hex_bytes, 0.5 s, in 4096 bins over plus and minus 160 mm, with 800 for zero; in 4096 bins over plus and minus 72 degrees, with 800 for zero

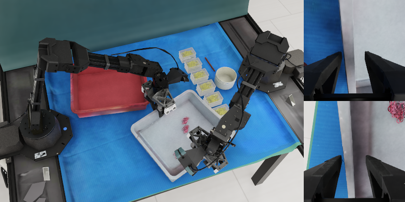R 178 969 440, -10 98 15, -58 -18 80, 30. L 32 976 630, 8 99 -15, 58 -17 -80, 29. Camera 1039, 1 82 57, 100 -1 0

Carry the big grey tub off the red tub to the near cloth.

7DA8055C27FE7E680858380580456C8047FB800571
